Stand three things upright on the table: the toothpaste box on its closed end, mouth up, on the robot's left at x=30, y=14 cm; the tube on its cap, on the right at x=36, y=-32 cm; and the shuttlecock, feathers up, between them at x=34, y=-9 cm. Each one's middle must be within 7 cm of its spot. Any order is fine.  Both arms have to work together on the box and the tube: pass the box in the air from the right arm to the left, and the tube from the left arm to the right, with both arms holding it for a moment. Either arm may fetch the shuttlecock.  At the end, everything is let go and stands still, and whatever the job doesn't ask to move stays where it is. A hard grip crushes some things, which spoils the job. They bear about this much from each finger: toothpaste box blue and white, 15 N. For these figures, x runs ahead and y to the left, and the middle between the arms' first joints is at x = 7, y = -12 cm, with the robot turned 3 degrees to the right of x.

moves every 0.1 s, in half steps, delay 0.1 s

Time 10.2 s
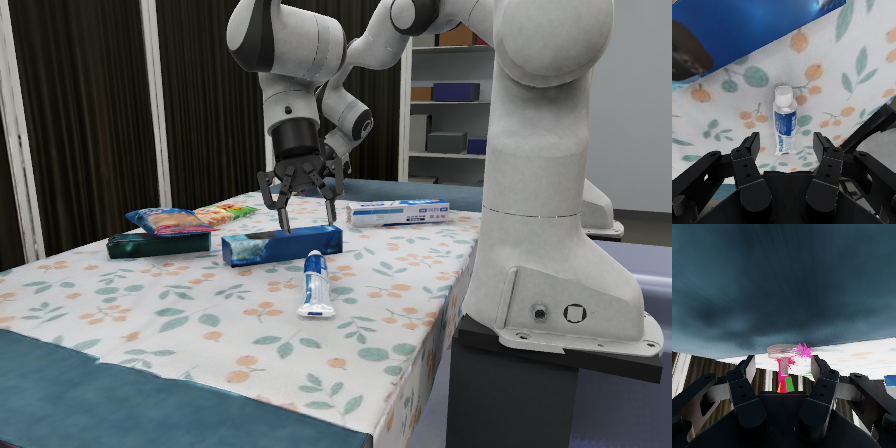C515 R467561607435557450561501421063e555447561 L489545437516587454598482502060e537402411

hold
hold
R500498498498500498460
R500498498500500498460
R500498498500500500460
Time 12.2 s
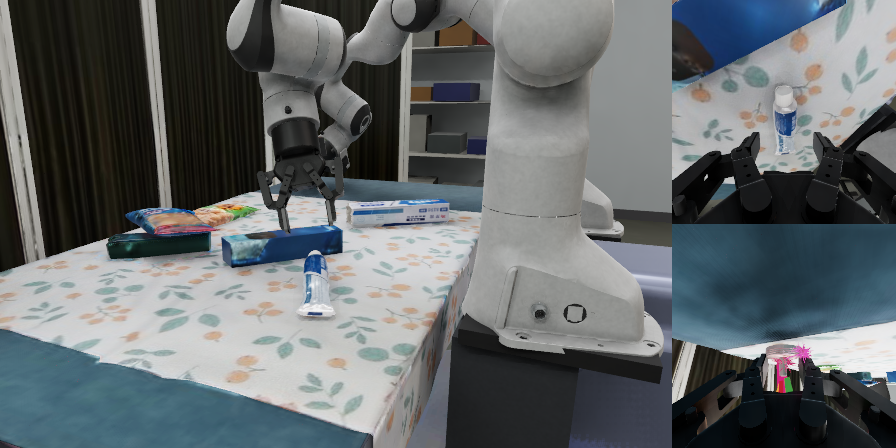C515 R465553607434557451560501420035e556442558 L489545437516587454598482502060e538402411

R549384408498490498490
R559414389499488496490
R564444379499488496490
R566468380499486496490
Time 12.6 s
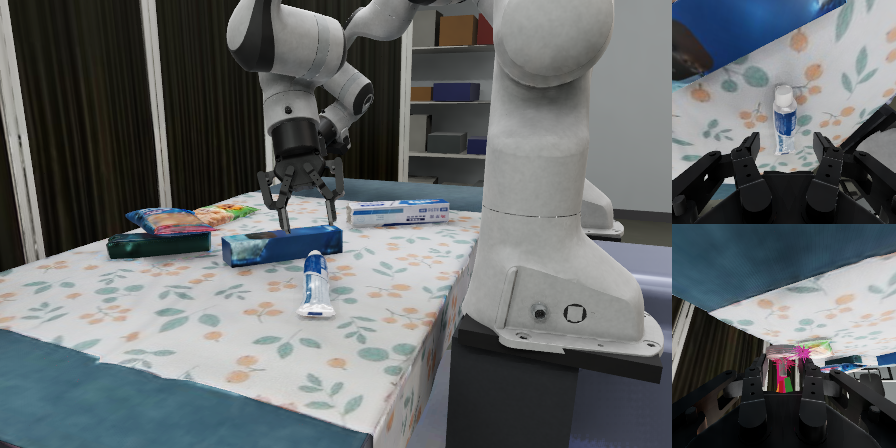C515 R468539596436556448563500422035e561430552 L489545437517587454598482502060e538402411

R568484384503486496490
R565492388504484499490
R563492387506484499490
R555492408506486501490
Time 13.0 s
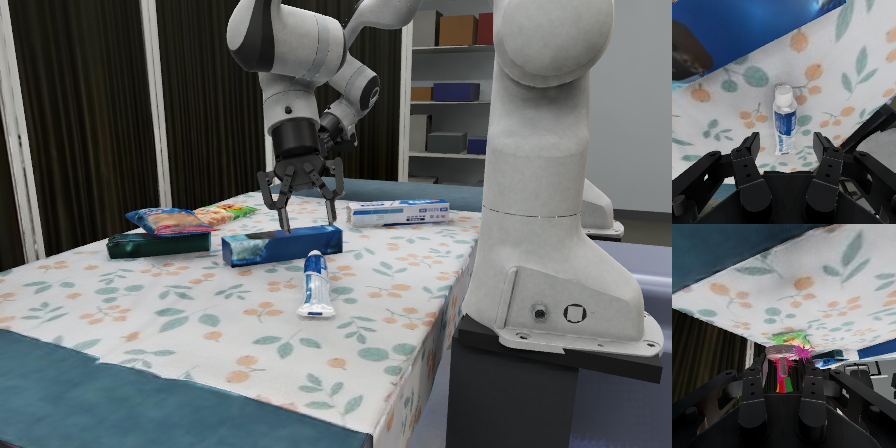C515 R474538580439556444567497426035e564422545 L489545437516587454598482502060e538402411

R553490406506486501490
R555488402506486501490
R556488395506484501490
R550488410508486501490
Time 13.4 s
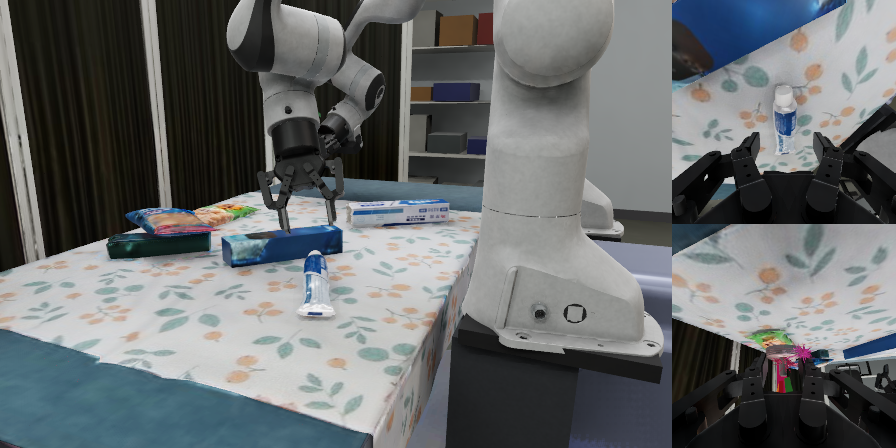C515 R478539571442556441569497428035e567418542 L489545437516587454598483502060e538402411

R551488408508486503490
R553488404508486503490
R556488395506484503490
R550488412506488503490
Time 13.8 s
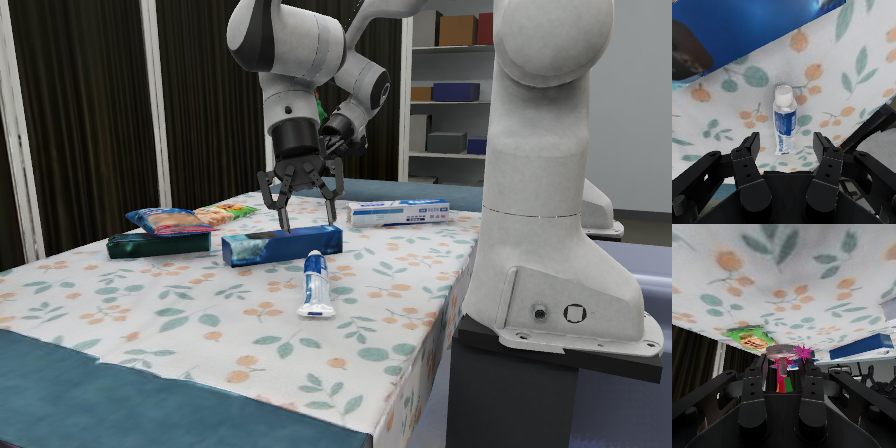C515 R483539558445556438573497432035e570414537 L489545437516587454598482502060e538402411

R551488408506488503490
R551488406508488503490
R554488396505486505490
R546486413505488505490
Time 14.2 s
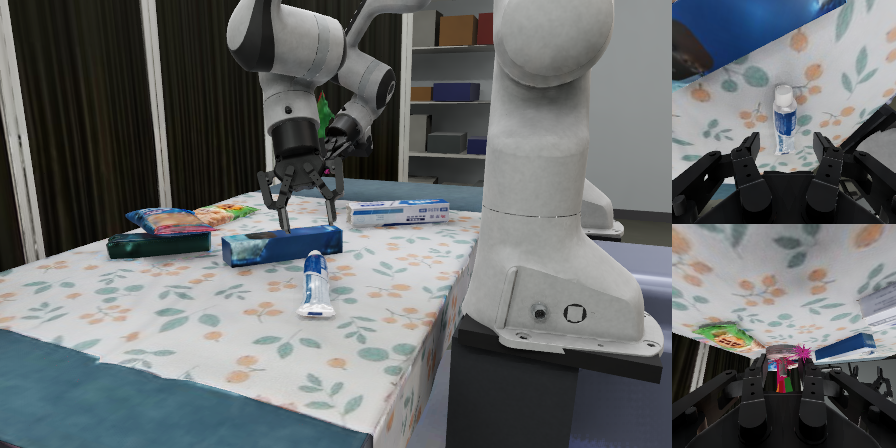C515 R488539546449557436577496436035e573411533 L489545437516587454598482502060e538402411

R546486411505490505490
R546486409507490505490
R552488400507488507490
R548488414505490505490
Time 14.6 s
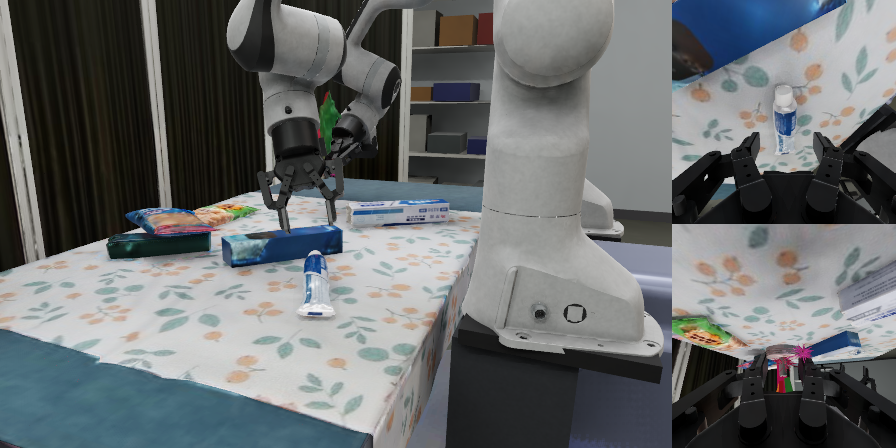C515 R491538535451557434579496439035e576408529 L489545437516587454598482502060e538402411

R550488412505488505490
R550488410505488505490
R553488402507488507490
R547490418507490507490
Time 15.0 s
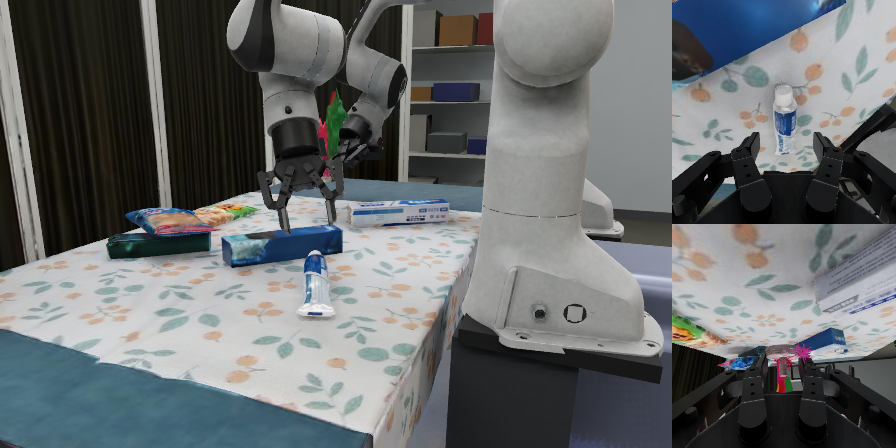C515 R495538523454556431582496442035e579406525 L489545437516587454598482502060e538402411

R550490414507488505490
R552490412507488505490
R555490404507488505490
R549490420507488505490
